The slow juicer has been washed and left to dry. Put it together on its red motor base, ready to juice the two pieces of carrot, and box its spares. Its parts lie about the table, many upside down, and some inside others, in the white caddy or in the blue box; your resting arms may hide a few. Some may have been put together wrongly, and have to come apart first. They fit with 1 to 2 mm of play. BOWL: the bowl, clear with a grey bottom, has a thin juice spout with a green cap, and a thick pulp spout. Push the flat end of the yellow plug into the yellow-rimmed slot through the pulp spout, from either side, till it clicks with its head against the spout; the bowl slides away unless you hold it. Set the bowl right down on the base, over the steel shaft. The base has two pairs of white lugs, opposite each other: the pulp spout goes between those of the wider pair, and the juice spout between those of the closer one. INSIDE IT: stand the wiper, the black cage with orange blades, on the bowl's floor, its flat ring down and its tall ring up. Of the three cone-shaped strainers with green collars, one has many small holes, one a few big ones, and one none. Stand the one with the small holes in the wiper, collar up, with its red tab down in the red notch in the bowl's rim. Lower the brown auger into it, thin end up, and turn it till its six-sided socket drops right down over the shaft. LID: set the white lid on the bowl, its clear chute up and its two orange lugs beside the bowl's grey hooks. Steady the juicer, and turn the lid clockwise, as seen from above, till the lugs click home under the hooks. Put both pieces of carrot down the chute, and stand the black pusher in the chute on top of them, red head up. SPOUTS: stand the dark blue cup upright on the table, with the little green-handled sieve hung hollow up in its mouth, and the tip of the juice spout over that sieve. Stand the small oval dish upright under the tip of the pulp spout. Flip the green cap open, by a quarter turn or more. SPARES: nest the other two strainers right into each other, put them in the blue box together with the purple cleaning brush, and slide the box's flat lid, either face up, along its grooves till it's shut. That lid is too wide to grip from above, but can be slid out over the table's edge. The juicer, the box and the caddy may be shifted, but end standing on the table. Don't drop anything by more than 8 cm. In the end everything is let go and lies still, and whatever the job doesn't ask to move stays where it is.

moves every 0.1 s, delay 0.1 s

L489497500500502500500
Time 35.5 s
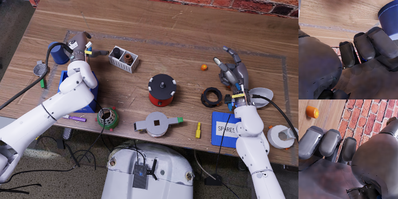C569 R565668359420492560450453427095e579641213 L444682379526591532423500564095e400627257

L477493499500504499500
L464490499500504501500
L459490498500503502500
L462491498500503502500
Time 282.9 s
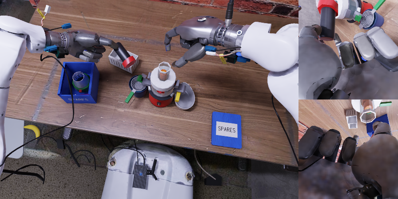C569 R516628334467594491528501404043e597615238 L474636346592505460509594533026e398624259

L507498480484498488490
L507499479483498488490
L502503481484497490490
L499506481483497491490e478491488
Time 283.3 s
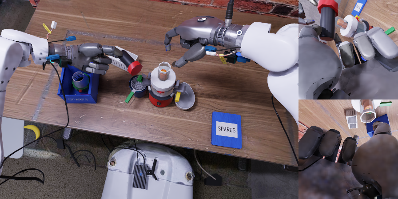C569 R516628334467594491528501404043e597615238 L479633337591479464527596511026e397625256

L500510481483497490490
L502511481484497490490
L504510479484498489490e494507483
L504511479484498488490
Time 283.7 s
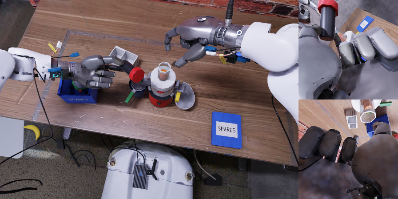C569 R516628334467594491528501404043e597615237 L481634328586457474542590491026e392625251

R495500491498499501500 L504513481484497489490
R490501483496498502500 L506512479483497488490e500512479
R485503474495497502508 L505512481485498488490e498508480
R483504470494497502508 L504516482487498490490
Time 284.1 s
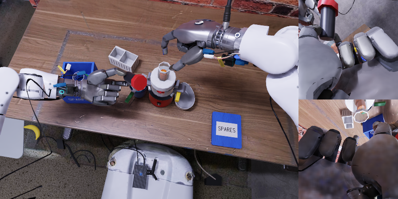C569 R513628329466593488530498404045e597615237 L483637320577438488558577474026e392629244

R485504474495497502500 L503512486489498493490
R486505474496498502507e506500491 L503510487490498492490
R484505471495498502507e507500490 L503509487489498490490e492499486
R484506472495497501500 L504510487490498491490e488495488
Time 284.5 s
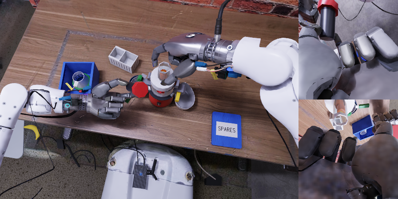C569 R507628319463591480533493406054e598617234 L485640315568427500568564464026e393633237

R483509472495497502505 L503518485489498494490
R482511471494497502500 L504517484488497491490
R485511475495498502500 L504514486490498492490
R487513481496498501500 L505514485489497490490e497501489
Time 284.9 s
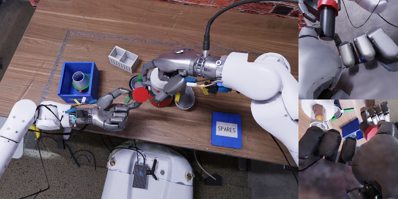C569 R500631308462588472536487408059e598619231 L486645309559420513576550458026e391633232

R488517484496498501500e500503495 L505514485487496487490e497501488
R492512490497499501500e501500498 L507524479485497488490
R498506496 L506523481485497488490
L504513489491498492490
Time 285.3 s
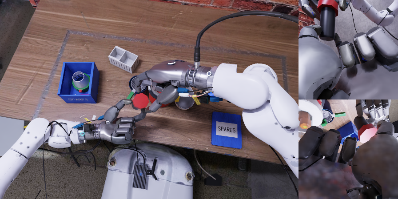C569 R497636303461586468538483409059e598620229 L488650303543415530585528455026e392636226

L503511492492497492490
L502510493491496491490e504504494
L504513490491497492490e504503495
L503511492495499496490
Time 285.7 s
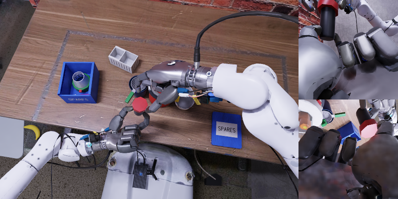C569 R497636303461586468538483409059e598620229 L490654300530414542590511457026e396639222

L501508496495498496490
L501506497494497494490
L502508495494498493490
L502508495494498494490e505503498
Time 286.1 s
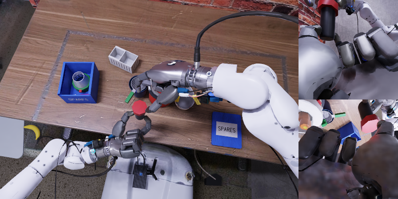C569 R497636303461586468538483409059e598620229 L490657298523416549591501459026e398640220

L502506498495498496490e501501500
L501504498495498495490
L500504499494497493490
L501504499495498495490
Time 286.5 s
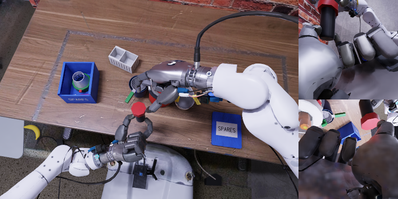C569 R497636303461586468538483409059e598620229 L491659297514418556592490462026e400641220

L501503498
hold
hold
hold
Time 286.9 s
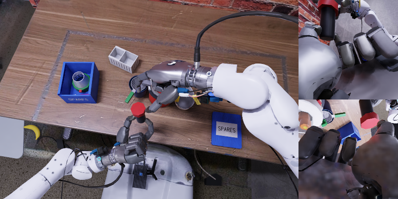C569 R497636303461586468538483409059e598620229 L491659296511420558592486463026e401642219

hold
R497508496500499499500
R494513493499499498500
R495511493
R495509495
R496509496
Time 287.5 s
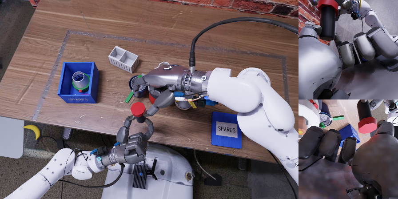C569 R495640301463587467539482410059e598621229 L491659296511420558592486463026e401642219

R496509496
R496507496
R497506497
R497506497
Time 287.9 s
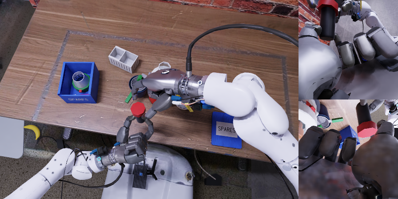C569 R494643300463587466539482410059e597622227 L491659296511420558592486463026e401642219

R497506497
R497506497
R498503498500499500460
R499501499500499500460
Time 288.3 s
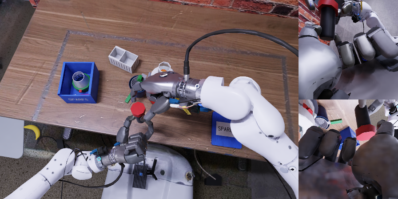C569 R493645299463587466539482410049e597623227 L491659296511420558592486463026e401642219

R500500501500500500464
R501500501500500500464
R501500501500500500464
R501499501
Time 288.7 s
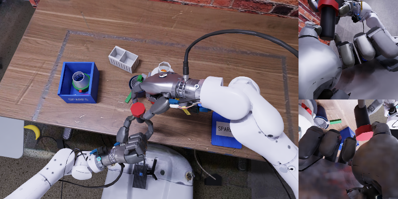C569 R493645299463586466540482410039e597623227 L491660296511420559592486463026e401642219

R501499500
R501500500
R500500501
R500500501 L500500500500500500527
L500500500500500500527
L500500500500500500518
hold
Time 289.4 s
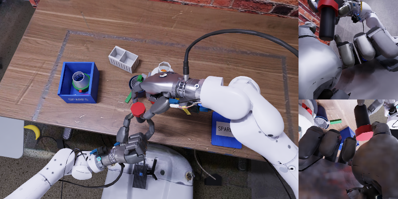C569 R493645299463586466539482410039e597623227 L491659296511420559592486463046e401642219

hold
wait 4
L499509494
L498518487
L499524484
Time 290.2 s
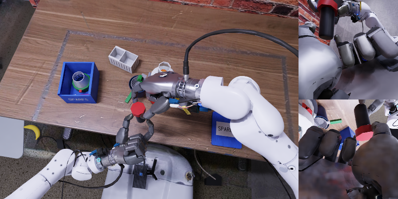C569 R493645299463586466539482410039e597623227 L490661294511419558592486463046e401642218

L498523484
R504490506501500500490 L499514492
R508481512502499501490 L501505498
R511473519503499501490
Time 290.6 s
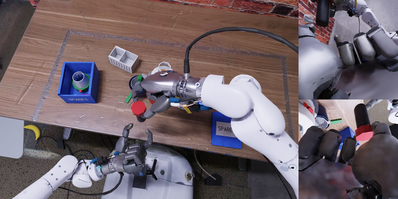C569 R493643300463586466540482410039e597622228 L489669289512420559592486463046e403643218

R513472522503500501490
R512473521503500501490
R513474522503499502490
R514474524503499502490
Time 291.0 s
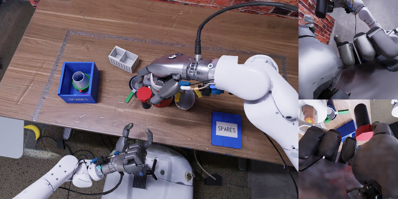C569 R498633308462587469541486410039e598618233 L489669289512420559592486463046e403643218

R515475525
R515476525503500502490
R515476526503500502490 Le497498505
R515479525503500502490e504482513 Le497498505
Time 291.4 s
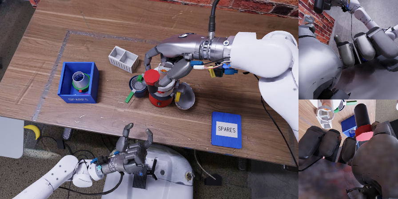C569 R504624317460587471542490410039e597614238 L490668290511420559592486464046e403643218

R514482525503499502490e504482512
R515489524503499502490
R513492520
R509493515502500502490
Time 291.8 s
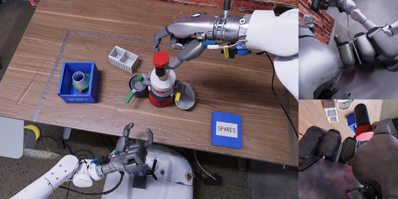C569 R509618327458587474544494410039e598609243 L490668290512420558592487463046e403643219

R506494511
R505500508
R503503506501500501490
R502506505
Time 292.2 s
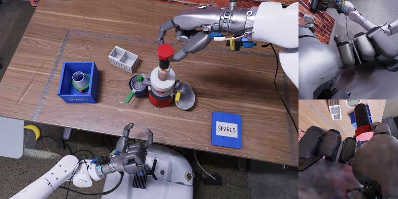C569 R512617331457587476544497410039e597607244 L490668290511420559592486463046e403643219

R502506504501499501490e503497499
R503507504501499502490e503498499
R504506504
R503505503
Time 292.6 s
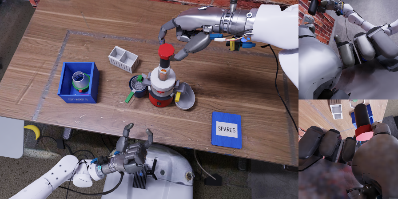C569 R513620333456587477544499410039e597607245 L490668290511420559592486463047e403643219

R501502501
hold
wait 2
R499505500501501500490
R499510500500502499490
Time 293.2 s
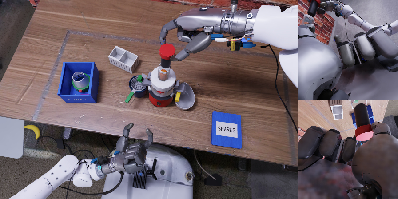C569 R513621333455586477544499410039e597607244 L490668290511420559592486463047e403643219

R500509499
R500507500
R500507500
R501509499
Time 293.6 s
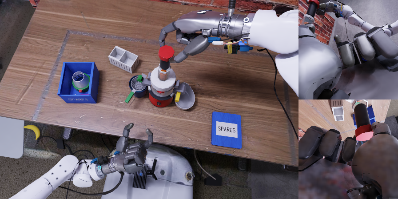C569 R513623333456587478543499410039e597608244 L490668290511420559592486463047e403643219

R501508499
R501508500
R501508500
R501507500
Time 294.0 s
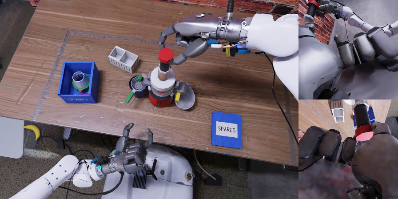C569 R513626333455587478543499410039e597609243 L490668290511420559592486463047e403643219

R501505500
R501502500
hold
hold
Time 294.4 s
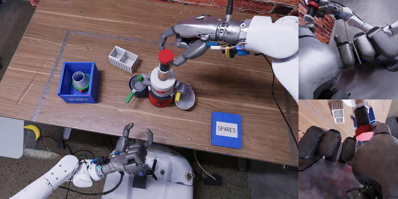C569 R513627333456587478543499410039e597610243 L490668290511420559592486463047e403643219

R500505500
R500509500
R500510500
R500508500
R500504500500500500528
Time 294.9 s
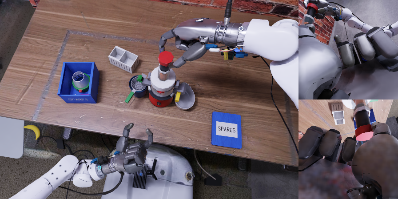C569 R513630333456587478543499410039e597610242 L490668290511420559592486463047e403643219

R500502500500500500528
R500501500500500500521
R500501500500500500505
hold
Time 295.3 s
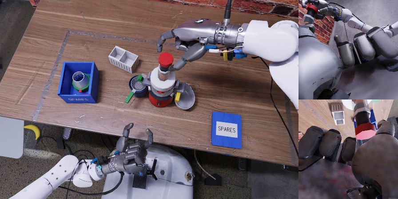C569 R513631333456587478543499410060e597610242 L490668290511420559592486463047e403643219

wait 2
R505489502
R511478505
R515470509
R516469510
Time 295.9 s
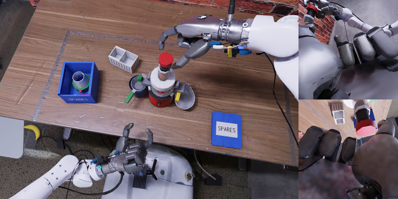C569 R515626334456587477543498410061e597609243 L490668290511420559592486463047e403643219

R510481506
R504492503
R502499500
hold
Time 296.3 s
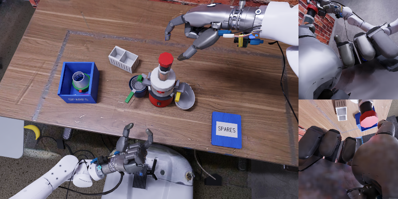C569 R519620336456587478543499410061e598606244 L490668290511420559592486463047e403643219

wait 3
R504503498499504498500
R508508497499507496500
R516517493499509495500
R521524490499510494500
R522526489499510494500
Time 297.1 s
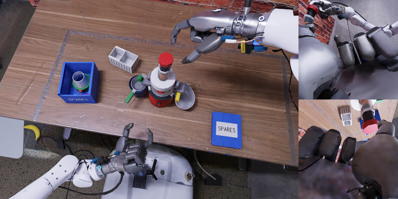C569 R524624335458589481533495406061e602606239 L490668290511420559592486463047e403643219

R520526488499509495494
R522527488499508495494
R523528488498508495500
R523528489498509495495
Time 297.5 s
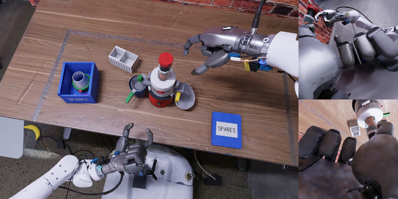C569 R533634331463592485520492402058e608607228 L490668290511420559592486463047e403643219

R523528489499508495495
R523528488499508495500
R524528488499508496495
R523528488499507496494
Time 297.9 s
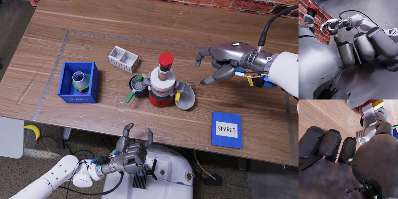C569 R543645327468594488507490401051e612606218 L490668290511420559592486463047e403643219

R524529488498508495500
R523529488498508495495
R523529488499507495495
R523529488499507496500
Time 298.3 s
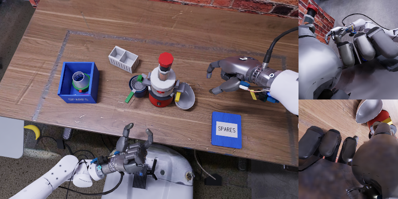C569 R553656324472596490495489401043e614604210 L490668290511420559592486463047e403643219

R523529488499508496495e499505482
R523529488498508495495e498509482
R521529488498508496500
R521528489499508496495
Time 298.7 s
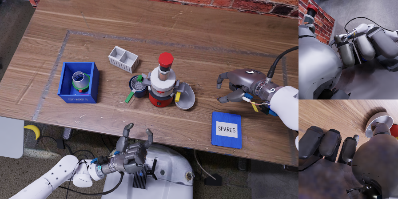C569 R563666320478597492483488402037e614604203 L490668290511420559592486463047e403643219

R521529488499508495494
R521530488498508495500e495512486
R519530488498508496500e493517487
R515527489499508497500
